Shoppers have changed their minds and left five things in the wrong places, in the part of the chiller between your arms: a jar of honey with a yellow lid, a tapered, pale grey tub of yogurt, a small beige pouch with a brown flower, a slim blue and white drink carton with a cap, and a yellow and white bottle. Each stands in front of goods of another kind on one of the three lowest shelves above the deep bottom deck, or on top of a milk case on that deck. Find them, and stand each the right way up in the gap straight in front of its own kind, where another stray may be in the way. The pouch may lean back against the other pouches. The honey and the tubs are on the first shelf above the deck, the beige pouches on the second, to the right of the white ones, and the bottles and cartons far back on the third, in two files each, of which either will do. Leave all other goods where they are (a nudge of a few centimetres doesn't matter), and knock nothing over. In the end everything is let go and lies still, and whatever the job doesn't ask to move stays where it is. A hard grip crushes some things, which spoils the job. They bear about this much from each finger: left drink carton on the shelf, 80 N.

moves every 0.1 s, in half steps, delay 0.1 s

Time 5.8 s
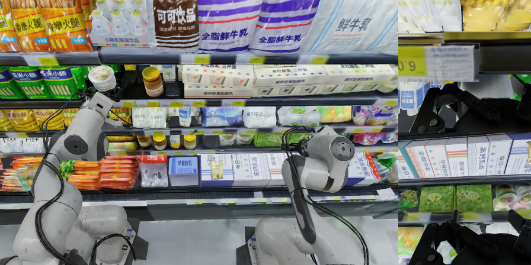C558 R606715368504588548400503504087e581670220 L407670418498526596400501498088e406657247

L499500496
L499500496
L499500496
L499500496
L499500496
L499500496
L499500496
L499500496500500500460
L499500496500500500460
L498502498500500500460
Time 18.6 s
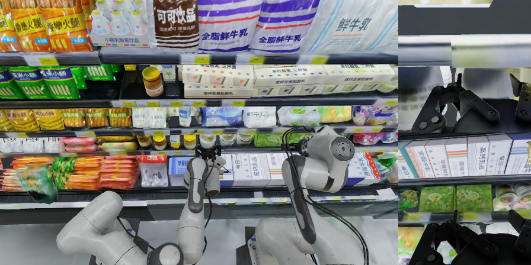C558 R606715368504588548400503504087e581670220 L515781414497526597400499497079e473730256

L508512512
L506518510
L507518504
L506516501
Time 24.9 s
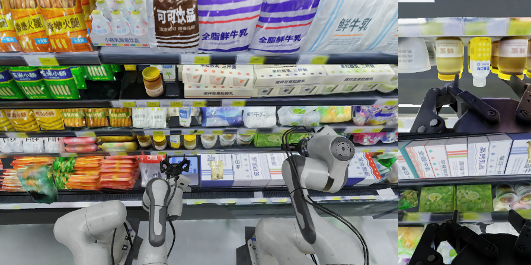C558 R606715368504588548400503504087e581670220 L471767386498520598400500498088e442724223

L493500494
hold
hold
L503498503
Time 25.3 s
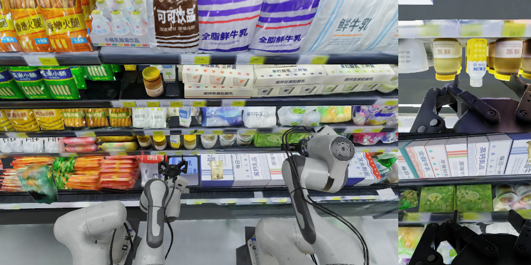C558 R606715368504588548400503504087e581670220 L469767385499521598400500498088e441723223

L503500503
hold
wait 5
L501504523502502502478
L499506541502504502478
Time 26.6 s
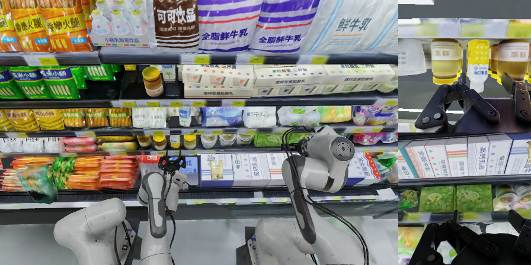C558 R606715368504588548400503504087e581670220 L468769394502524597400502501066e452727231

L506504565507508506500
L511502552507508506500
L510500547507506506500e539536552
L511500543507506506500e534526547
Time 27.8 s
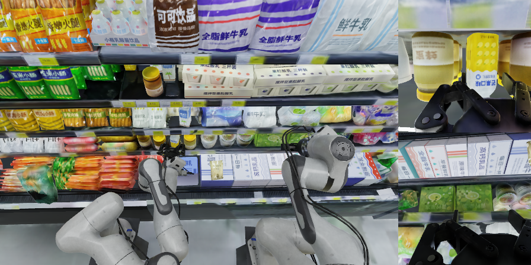C558 R606715368504588548400503504087e581670220 L468769410504522598400501504066e468734250

L507500506e508498512
L507500504e505498507
L506502501
L504504501
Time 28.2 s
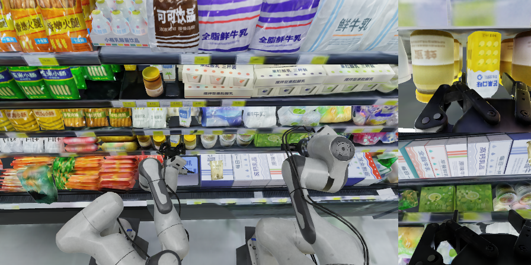C558 R606715368504588548400503504087e581670220 L469769411504521598400501504066e469734251

hold
hold
hold
hold
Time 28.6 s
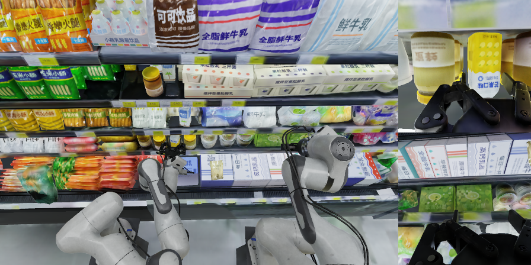C558 R606715368504588548400503504087e581670220 L469769411504520598400500505066e469734251

hold
hold
hold
hold
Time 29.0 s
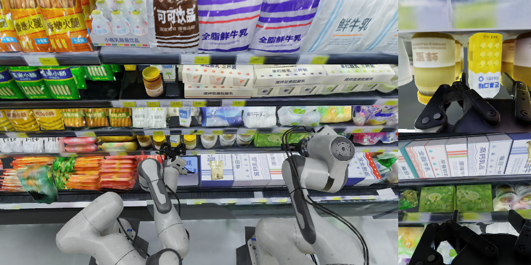C558 R606715368504588548400503504087e581670220 L469769411505521598400500505066e470733251

hold
L500498500500500500460
L500498500500500500460
L500498502500500500460
L500498502500500500460
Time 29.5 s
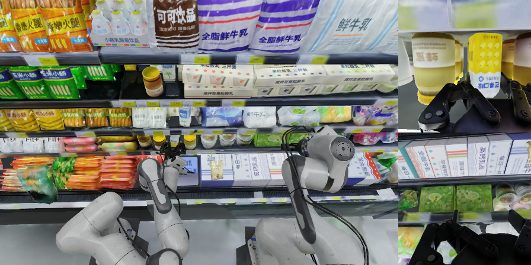C558 R606715368504588548400503504087e581670220 L469769411505521598400500505050e470733251

L500498502500500500460e506484508
L500498502500500500460e508482510
L500498502500500500460
hold
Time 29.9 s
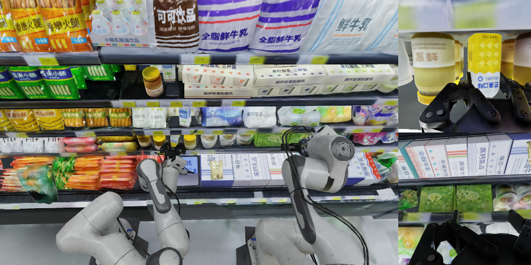C558 R606715368504588548400503504087e581670220 L469769411505521598400500505050e470732252

L500488500
L500476498
L499472485
L500468475
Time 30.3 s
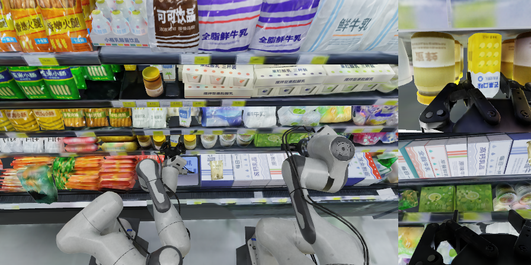C558 R606715368504588548400503504087e581670220 L469769411505521598400500505049e470729252

L494472454e470466450
L492474435e453470428
L487480421
L483488414
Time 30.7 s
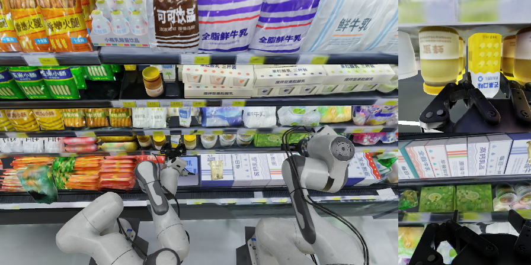C558 R606715368504588548400503504087e581670220 L471767406506521598400501506049e467726247

L481488412
L479486413
L482480408
L483476402
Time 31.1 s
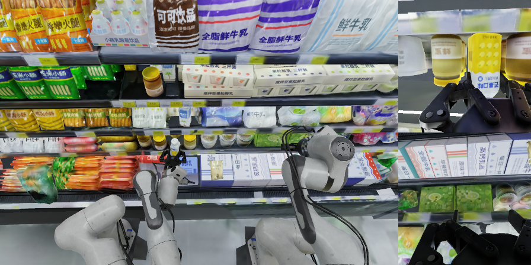C558 R606715368504588548400503504087e581670220 L471767394506522597400500506049e456723234

L484474427
L493460439
L503444451
L525414471504494499490
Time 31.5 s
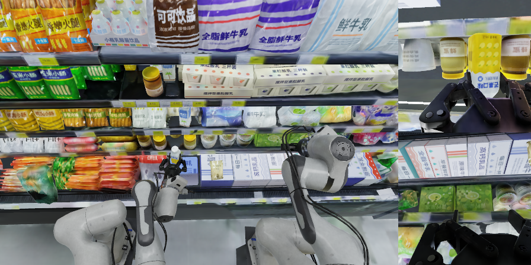C558 R606715368504588548400503504087e581670220 L472765383506522597400499506049e442720223

L545388482504496499490
L556368490
L563362496500496500490
L554356498
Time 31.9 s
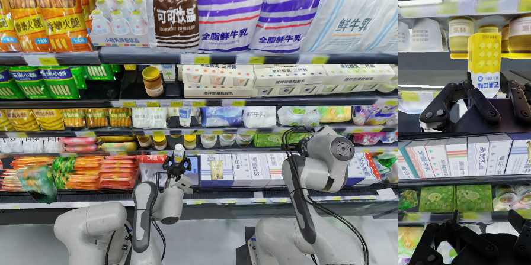C558 R606715368504588548400503504087e581670220 L480748381505521598400500505049e435715220

L546350496500494502490e477466495
L526346494e469470493
L512344491
L488346489502496500490
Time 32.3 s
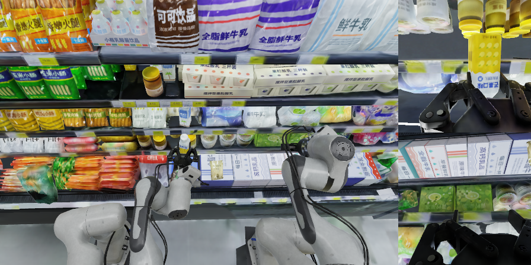C558 R606715368504588548400503504087e581670220 L485726382503522598400499503049e433707220

L468348487
L446354486
L432360484502496500490
L414370482
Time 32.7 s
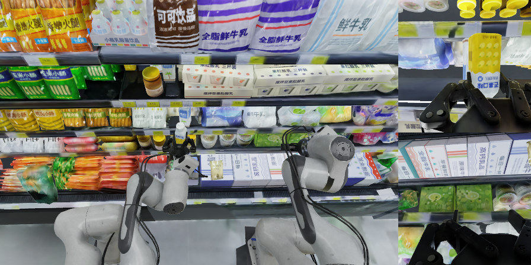C558 R606715368504588548400503504087e581670220 L479704383502521598400500502049e428702220

L402380482
L392384479
L386388476
L385388474503498503490
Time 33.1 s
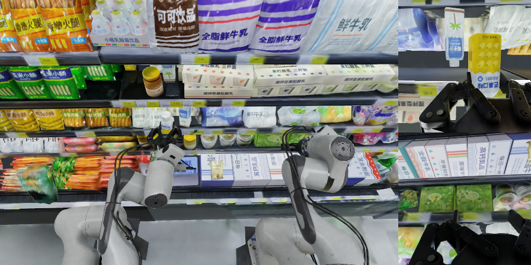C558 R606715368504588548400503504087e581670220 L465687383501522597400501501049e421698219

L385388474
L387388472503496503490
L389388473
L393388474
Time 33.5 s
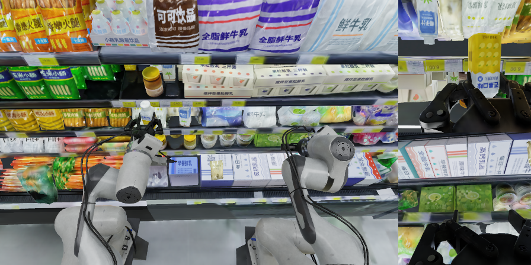C558 R606715368504588548400503504087e581670220 L447671383499522598400500499049e414696218

L397384474
L413396486
L427408498
L455438506
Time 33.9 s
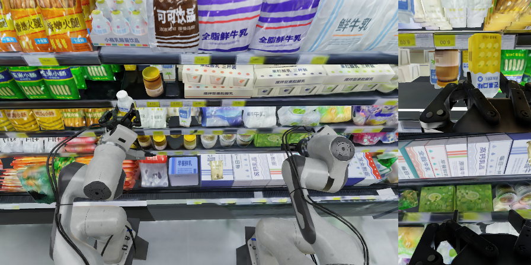C558 R606715368504588548400503504087e581670220 L431657382499520598400500499049e411695218

L478460514
L494474517
L500478516
L503478513
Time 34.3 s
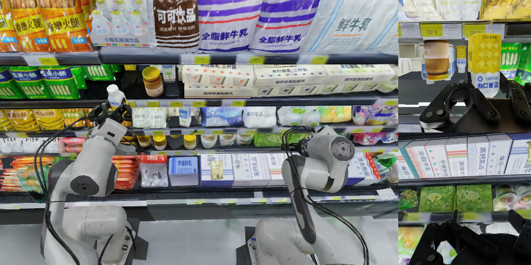C558 R606715368504588548400503504087e581670220 L427655384498522598400500498049e410691219

L505476507
L508476502
L507476497
L507476497
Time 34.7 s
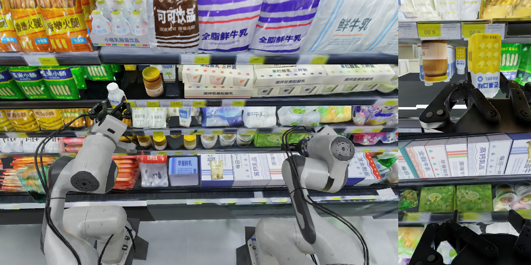C558 R606715368504588548400503504087e581670220 L427655386498523597400500498049e411689220

L507476495
L507480497
L507488497
L506496499
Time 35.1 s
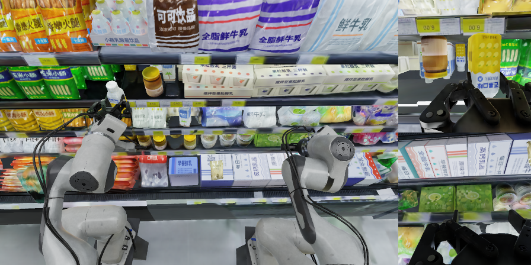C558 R606715368504588548400503504087e581670220 L427652385498521598400498498049e411689220

L506502499
L506504499
L507504497
L504502499
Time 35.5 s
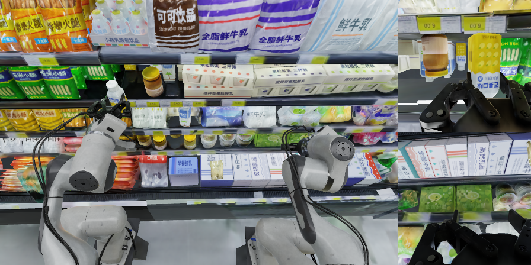C558 R606715368504588548400503504087e581670220 L428651386499521598400499499049e410688221

hold
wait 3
L497502520500498500490
L497502540
L495502565
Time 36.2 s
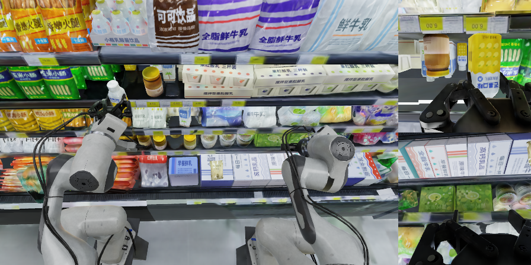C558 R606715368504588548400503504087e581670220 L428652387499521598400500500049e410686222

L493502583
L493500595
L494496599
L498494600
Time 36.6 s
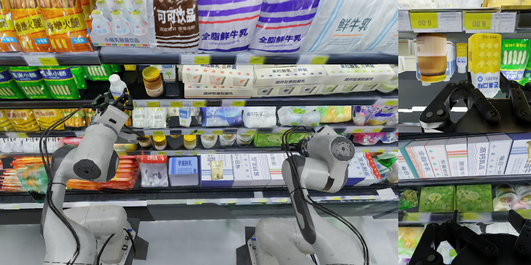C558 R606715368504588548400503504087e581670220 L427653397499521598400501499049e412676229

L500492600
L500492598
L500490598
L499490596
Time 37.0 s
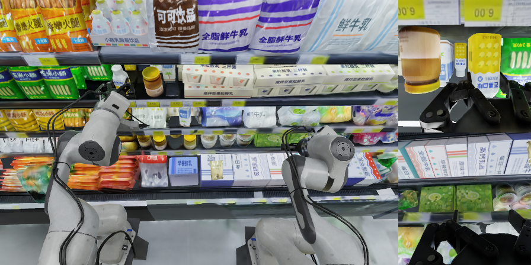C558 R606715368504588548400503504087e581670220 L427654411499522598400501499049e415665240

L499490596
L500488572
L499488566
L499486557
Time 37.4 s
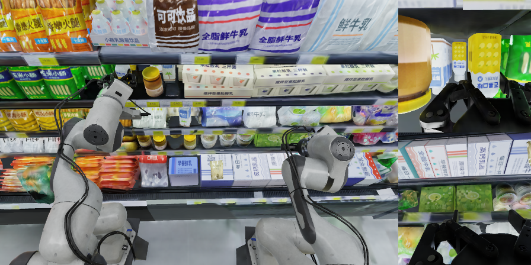C558 R606715368504588548400503504087e581670220 L427655422499522598400501499049e417657251

L499486551
L499486541
L498490534
L500494529
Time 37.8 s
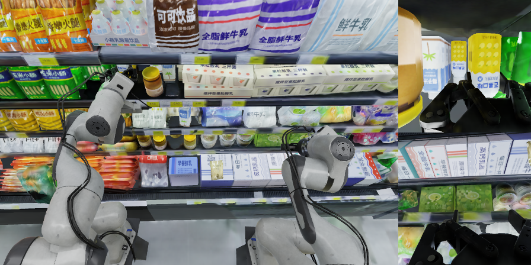C558 R606715368504588548400503504087e581670220 L427655428499522597400501499049e417653258

L499496524
L499496522
L498494518
L497496512
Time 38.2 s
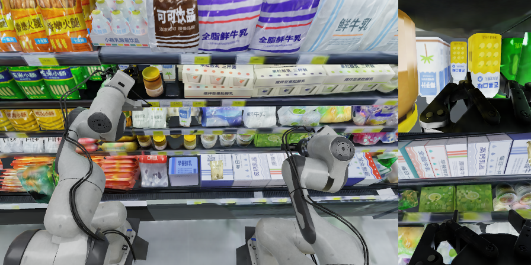C558 R606715368504588548400503504087e581670220 L427656432500522597400501499049e418652261

L498500508
L497502503
hold
hold
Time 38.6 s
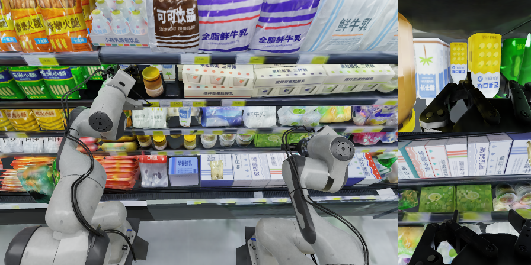C558 R606715368504588548400503504087e581670220 L427656433500522598400501500049e418651262

hold
L496502499
L497502497
L497500497
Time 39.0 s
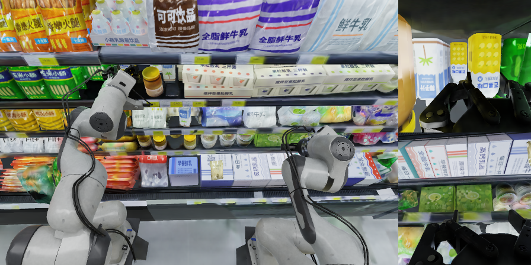C558 R606715368504588548400503504087e581670220 L427656433499521598400500499049e419651263

L497500495
L497500495
L497500495
L497500495
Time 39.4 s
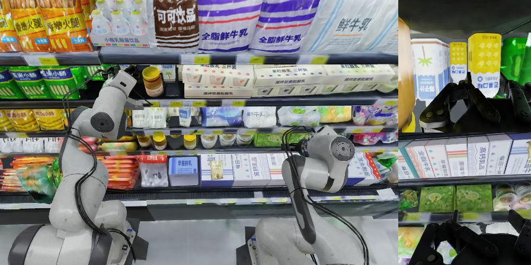C558 R606715368504588548400503504087e581670220 L427656433498521598400499499049e420651263

L497500495
L499500494
L499500494
L499500494498498498519
L499502496498498498519
L501502496500500500519
L500504498500500500512
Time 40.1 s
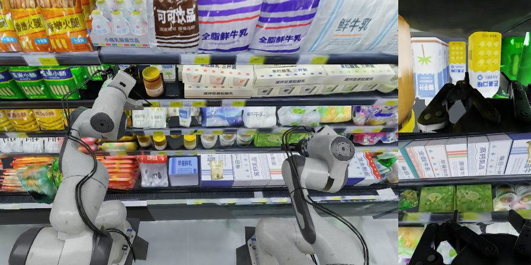C558 R606715368504588548400503504087e581670220 L427655432498520598400500498065e420652262

L501510488
L501512476
L501510461
L503508449
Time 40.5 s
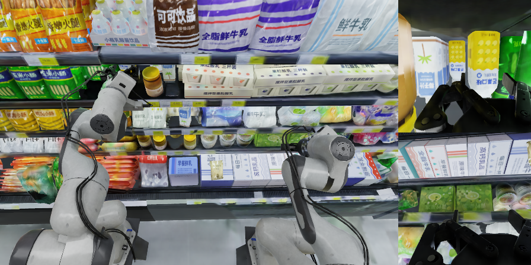C558 R606715368504588548400503504087e581670220 L426655430497520598400499497068e420653259

L505506433
L503504423
L501502408
L499502397
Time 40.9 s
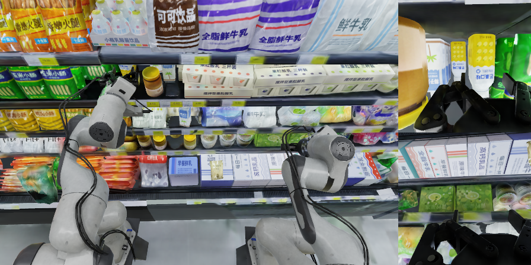C558 R606715368504588548400503504087e581670220 L427655421497520598400499497068e420658250

L498504399
L499504397
L499504395
L499504397
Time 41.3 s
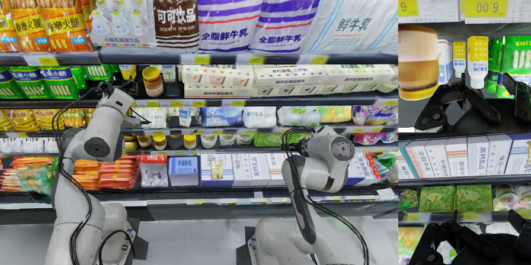C558 R606715368504588548400503504087e581670220 L427654408497520598400499497068e418668237

L503504396
L506504395497502497500
L505506415
L523506427493502496500
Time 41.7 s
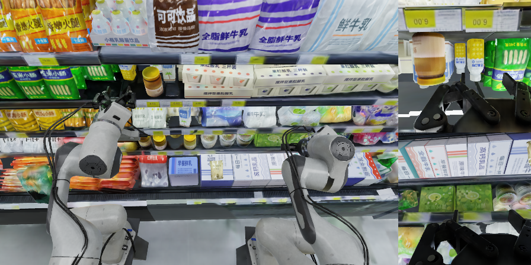C558 R606715368504588548400503504087e581670220 L428653393496521598400499497068e415680226

L539508439491504496500
L566512462484504496500
L589510479480504497500
L597504496480504497500
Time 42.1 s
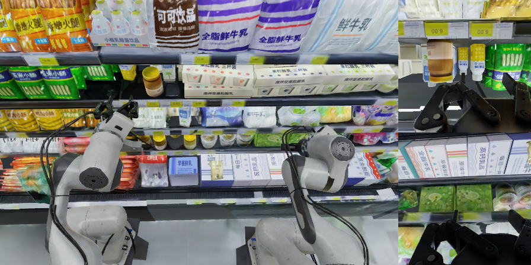C558 R606715368504588548400503504087e581670220 L434655385496527596400499496068e414688222

L593498507480502497500
L583496515480502497500
L571494522482502496500
L560492524484504496500
